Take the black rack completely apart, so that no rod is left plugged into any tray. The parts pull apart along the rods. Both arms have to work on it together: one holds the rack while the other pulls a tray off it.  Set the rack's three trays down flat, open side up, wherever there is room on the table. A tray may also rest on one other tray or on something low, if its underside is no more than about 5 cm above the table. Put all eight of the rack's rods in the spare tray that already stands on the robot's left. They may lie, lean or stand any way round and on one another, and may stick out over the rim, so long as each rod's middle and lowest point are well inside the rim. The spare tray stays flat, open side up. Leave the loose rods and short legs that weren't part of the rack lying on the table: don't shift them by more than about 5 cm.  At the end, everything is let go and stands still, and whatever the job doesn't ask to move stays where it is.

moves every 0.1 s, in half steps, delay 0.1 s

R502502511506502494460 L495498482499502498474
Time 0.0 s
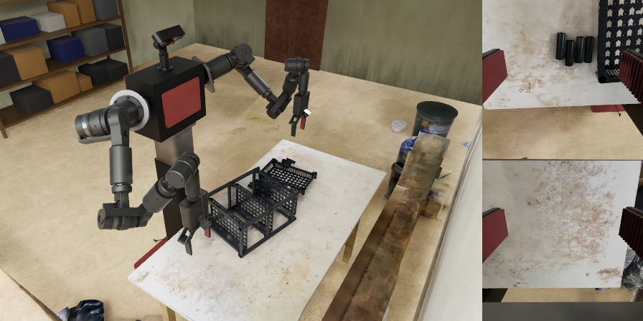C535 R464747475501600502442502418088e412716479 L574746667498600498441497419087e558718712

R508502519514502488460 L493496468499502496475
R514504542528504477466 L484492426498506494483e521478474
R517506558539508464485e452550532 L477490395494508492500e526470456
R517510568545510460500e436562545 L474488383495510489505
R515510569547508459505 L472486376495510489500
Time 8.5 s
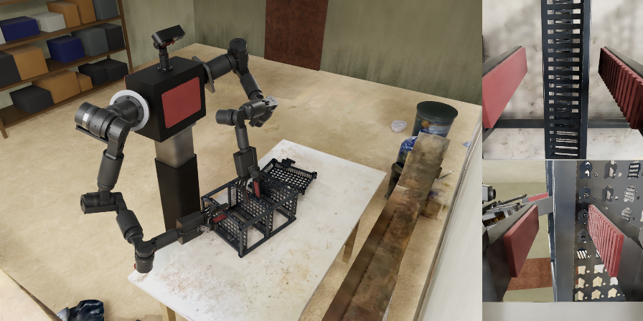C535 R487753530574512566492599492038e372743533 L513760553516597482425500433056e532691640

R500500500500500500467 L506502501500500500460
R500498500500500500486 L506502501500498500469
R500500500500500500486 L506502501500500500469
R500500500500500500486 L504502502500500500469
R492500491 L504502502
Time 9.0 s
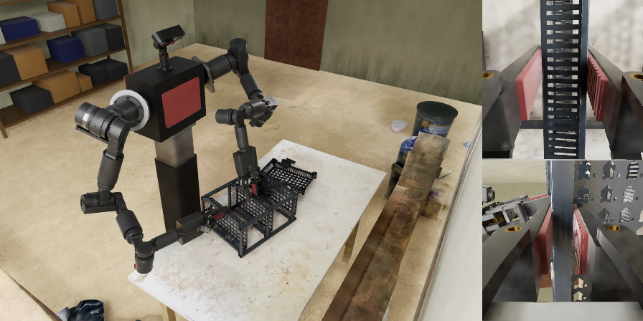C535 R487754530574511566492599492015e372743533 L513760553516597482425500433032e533691640

R482500483 L504502502
R472496476 L506502501
R464496469 L507502503e514482500
R465496466e468494471 L506502501e517478500
R467494469e469494472 L508502502
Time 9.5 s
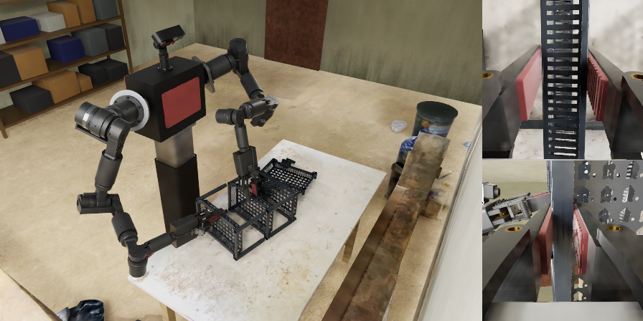C535 R481753525574511567492599492015e370743530 L513759553516597481426499433032e534690640

R481498482 L507502503
R494500494 L506502501
L506502501
L506502501
L504502502
L504502502
L506502501
L504502502
L504502502500500500525
L506502501500500500525
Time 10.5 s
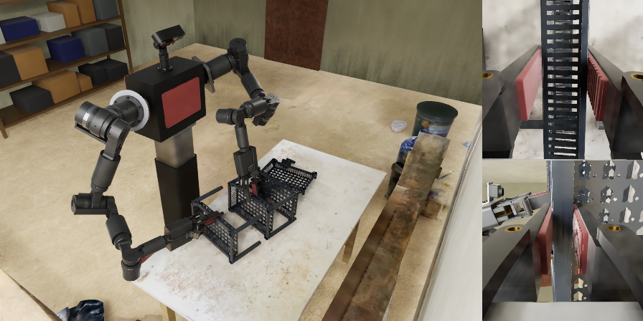C535 R478753522574511566492599492015e366742527 L513759553516597481426499433032e535688640

L506504501502500499523
L507502503502500499507
L505502504
L504502502
L504502502
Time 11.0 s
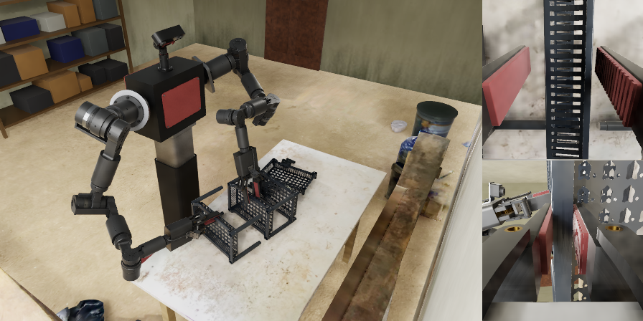C535 R478753522574511566492599492015e366742527 L513760553516597482425500433055e535688640

L502484506
L499466510
L496432515
L495406521
L520418537499518503500e557464520
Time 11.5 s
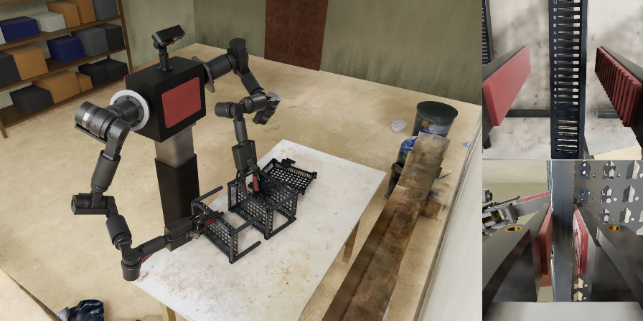C535 R478753522574511566492599492015e366742527 L512751556516597482425500434055e537685640

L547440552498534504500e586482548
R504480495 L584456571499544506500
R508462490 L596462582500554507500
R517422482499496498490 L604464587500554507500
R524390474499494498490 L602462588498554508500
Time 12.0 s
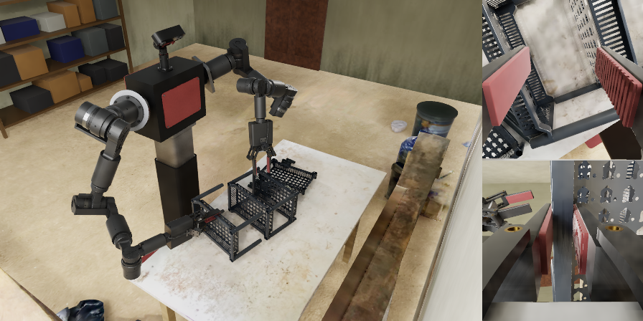C535 R479747521574511567491599493015e368742524 L525736571503597477405496470055e557681654

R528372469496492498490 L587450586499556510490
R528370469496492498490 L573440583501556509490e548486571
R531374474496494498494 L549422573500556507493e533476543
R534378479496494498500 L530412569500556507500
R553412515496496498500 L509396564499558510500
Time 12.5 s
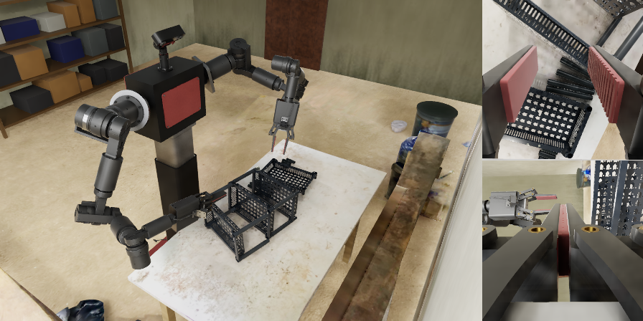C535 R486716514570511571491599493000e378739507 L541721592484597481404489526044e571678671

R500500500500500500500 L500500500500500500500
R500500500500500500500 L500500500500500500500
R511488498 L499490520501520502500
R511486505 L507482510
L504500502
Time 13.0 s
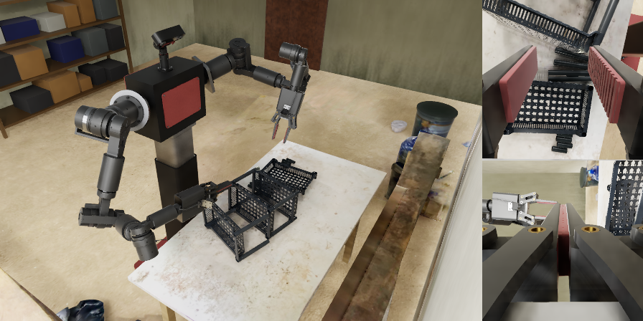C535 R490707515569511571492599492000e383738502 L542712597478596484410487542044e573673672

L504502502
L505502504
L505502504
R492514498500502500540 L504502502
R483528497502504499540 L504502502
R464562493502506499540 L504502502
R449588489503510498520 L504500502
R439602488506512498506
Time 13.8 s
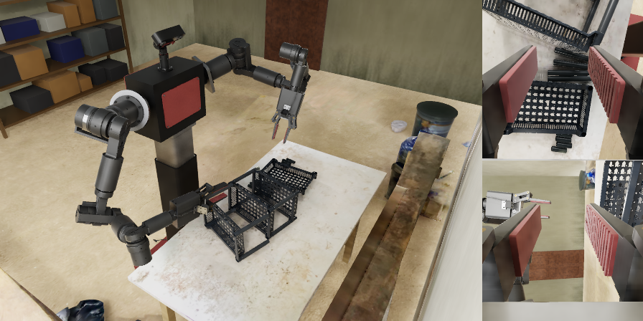C535 R487714514571510570494599492039e379739506 L542712597478596484410486542044e573673672

R436608488506512498500
R436608488506512498500
R436608488506514498500
R447594492504512499500
R458578495506508501500
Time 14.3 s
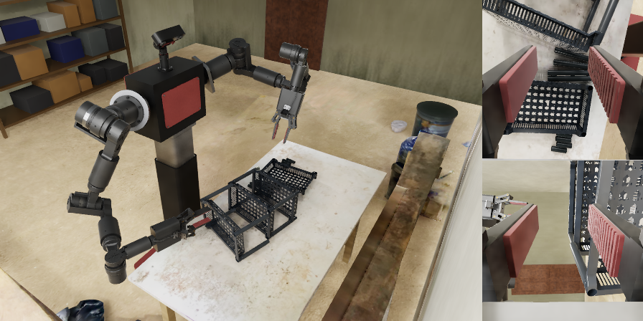C535 R471740511578505562497600495043e364742524 L542712597478596484410486542044e573673672

R496548512504504499500
R529528529
R537512530
R530504523
R515500512e494498506
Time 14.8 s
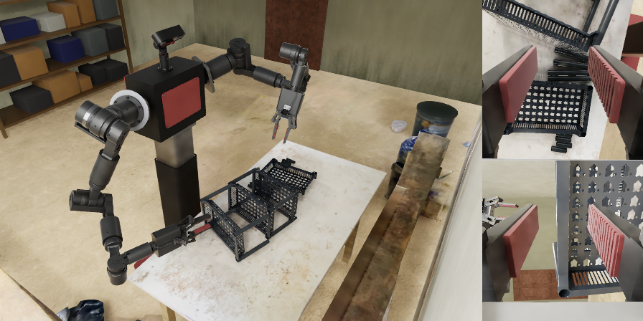C535 R471752515580504559497600498043e363742531 L542712597478596484410486542044e573673672

R505500504e488498501
hold
hold
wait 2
R515500512
R529500522500502500500
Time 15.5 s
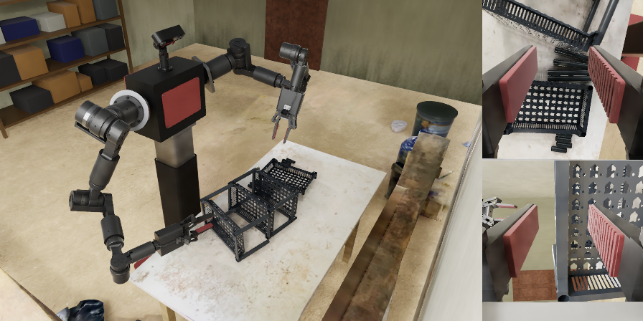C535 R473753516580504559497600497043e363742531 L542712597478596484410486542044e573673672

R544500533
R555500542
R548500535e505500514
R535500527e493498504
R516500516
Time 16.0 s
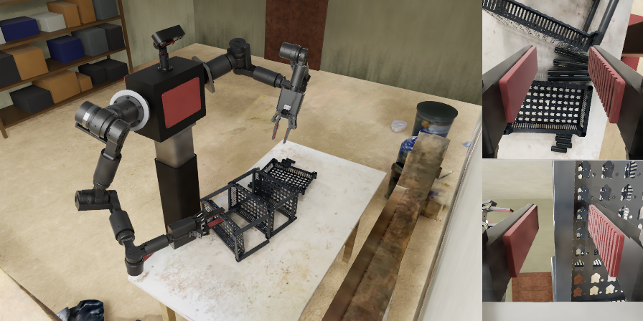C535 R484753524581504559497600497043e366743536 L542712597478596484410486542044e573673672

R503498505
hold
hold
R500500500500502500460
R500500500500502500460
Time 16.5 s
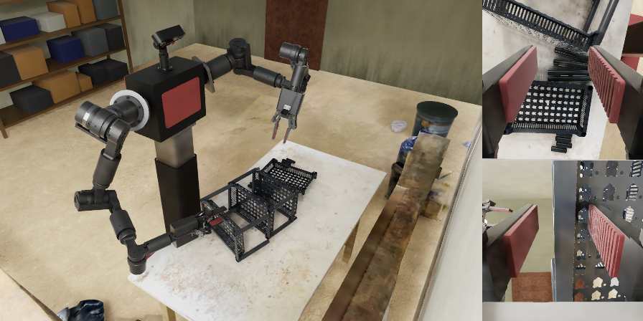C535 R485753525581504559497600497038e366742536 L542712597478596484410486542044e573673672

R500502500500500500467
R500500500499500498486
R500500500499500498486
R500500500499500498486
hold
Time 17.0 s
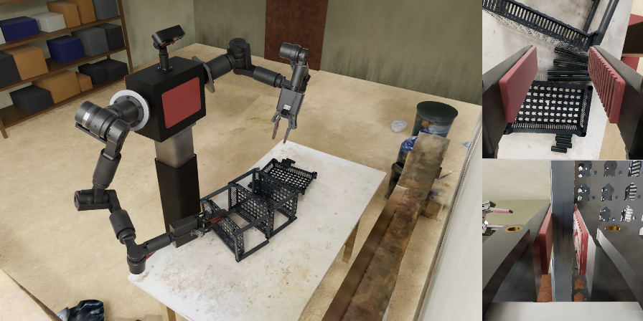C535 R485753525581504558497600498015e365742536 L542712597478596484410486542044e573673672

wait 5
R497492495 L488482501500510500500
R492484491 L477464501499518503500
R467484469 L457434500499534506500
R447490449e461490456 L445412501500546507500
R461466449499496503490e470492441 L454426500501534504500
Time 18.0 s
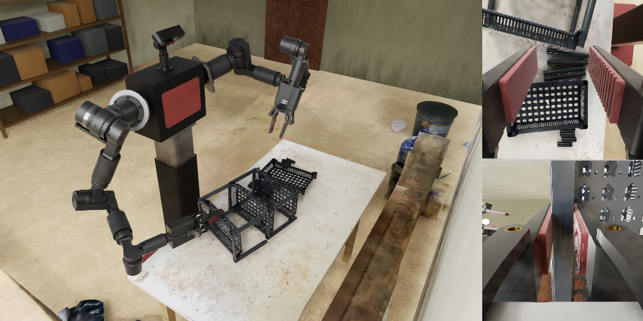C535 R481750521581503558498600497015e364742533 L536703598473596489420484558044e571668667

R483438461499492506490 L470450498499522503500
R508398468495488503490 L486478500499512503500
R520378469495484503490 L494494499
R524366472494482502490
R524366472493482504490
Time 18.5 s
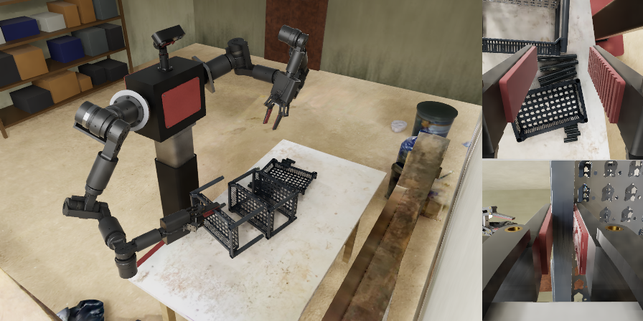C535 R480729511575508565494600496015e365739514 L531695598470595493430483569044e568662661

R537382490492486503490
R548400506494488502490e577476429
R566440547498492501490e577496482
R584470578
R590490598
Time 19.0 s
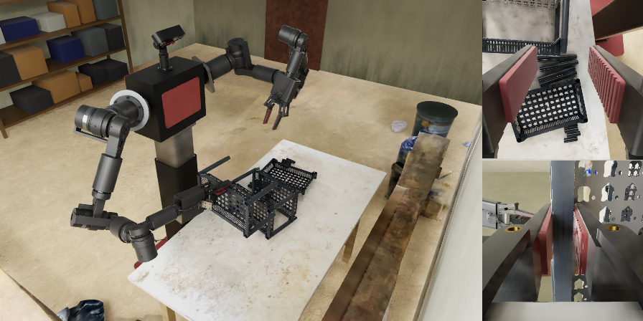C535 R492707514568512572492599491015e381735497 L531695598470595493430483569044e568662661

R591494603500502500490
R591496603
R591496603e567512563
R591496603e570508568
R592494604502502499490
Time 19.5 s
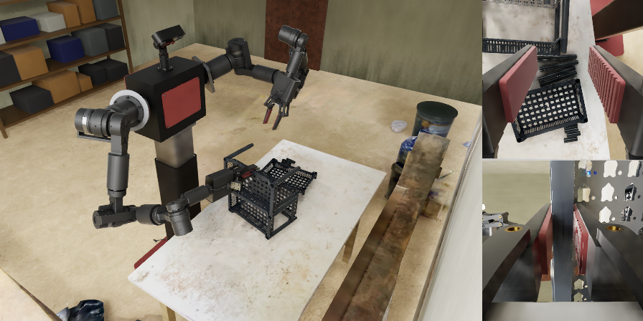C535 R516707539569513571491599490015e395738509 L531695598470595493430483569044e568662661

R586496599
R579496592
R555496564
R533496543
R515496519
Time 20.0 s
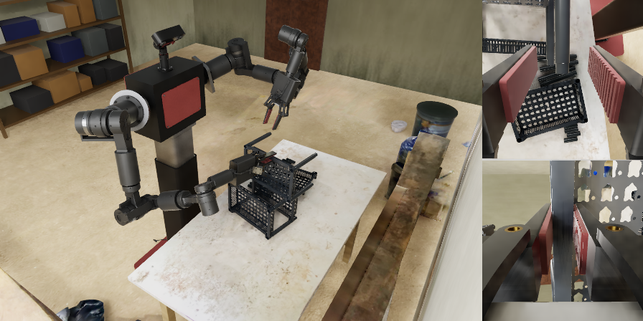C535 R533707559570513571492599491015e407738520 L531695598470595493430483569044e568662661

R506498506
hold
hold
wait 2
L497512499
L492526498
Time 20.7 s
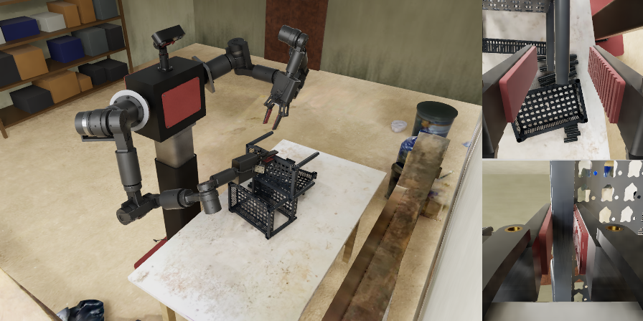C535 R536707562570512571492599491015e409738522 L531695598470595493430483569044e568662661

L487544499500498500500
L484554498
L487546499
L492534498
L496518498502498499467
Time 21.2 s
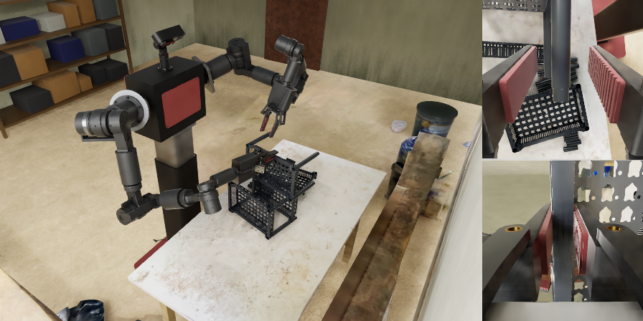C535 R536707562570512571492599491015e409738522 L528705597470595493429483569044e568669663

L497506499502498499467
L498500501499500498476
L500500500499500498494
L500500500500500500494
L500500500500500500494
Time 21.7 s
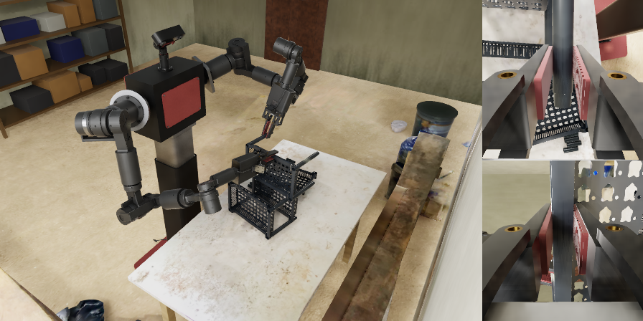C535 R535707562570512571492599491015e409738522 L527707597471595493429483568017e568670663

L509500510500500500504
L521500520
L534500533
L541500543
L561508562498504501500
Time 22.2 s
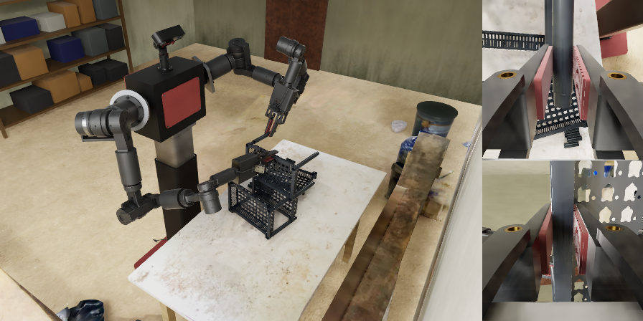C535 R536707562570512571491599491015e409738522 L532706602471595493429483568017e571671667

L578516580498508501500
L574550573497526499500e517548565
L557580560494546499500e504562553
L543602550494554499500
L541608547494556499500
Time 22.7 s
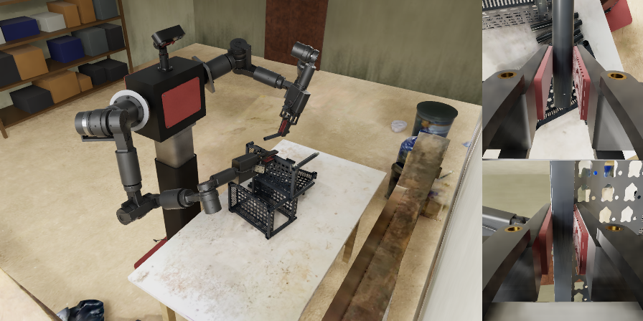C535 R536707562570512571492599491015e409738522 L548718618470595497451487586017e575681682

L542610544494556499500
L540610545494558499500
L539610544494558499500
L540610545494556499500
L540608545494558499500
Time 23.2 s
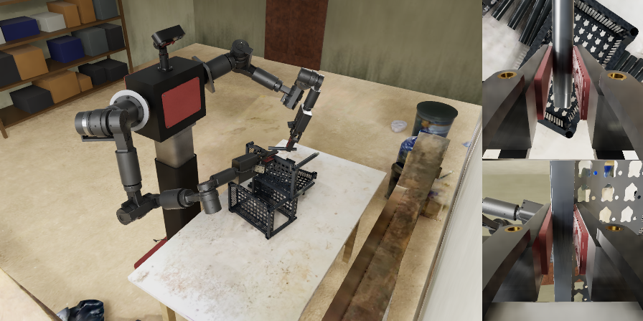C535 R536707562570512571492599491015e409738522 L558746628472596506507496600017e574692693

L540608545494558499500
L536614539494548499500e482540534
L530622533496540498500e478542532
L512610521498520501500
L502596511
